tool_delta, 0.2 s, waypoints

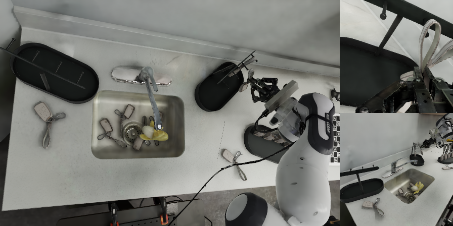R 640 707 294, -37 58 73, 63 -42 65, 9. Camera 1018, 35 92 17, 93 -36 0

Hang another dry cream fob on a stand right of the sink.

R498501499501499500491
